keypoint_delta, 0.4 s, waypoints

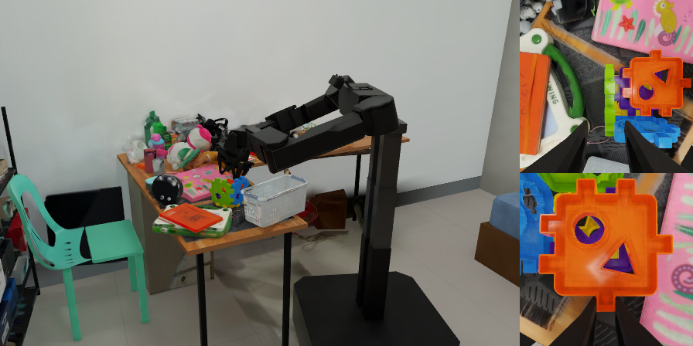R -101 741 1945, -23 90 -36, -83 1 55, 17. L -142 641 1793, -36 91 23, 55 1 84, 36. Camera 809, 0 34 94, 100 0 0

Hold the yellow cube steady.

R496503498492499504504499496 L499513505505502501501502493
